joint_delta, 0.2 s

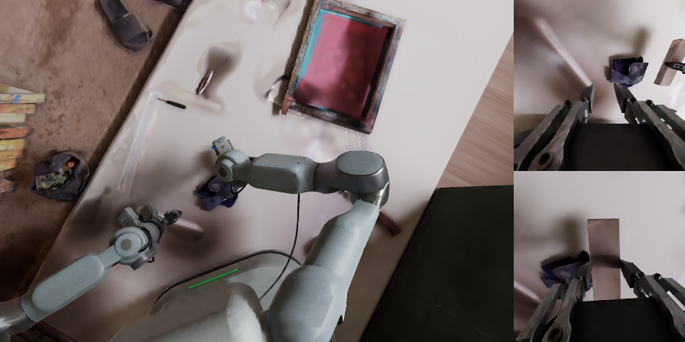R joints -18 44 -61 94 113 -28 51, 368 -192 91, 13 0 -99, 12 -99 1, 50. L joints 23 -44 61 -114 -131 -7 -58, 265 50 161, 11 -24 -97, 32 -91 26, 35. Camera 236 -222 1321, 6 -3 -100, -37 -93 0

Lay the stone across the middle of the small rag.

R501519481525486493515459 L500500500500500500500501
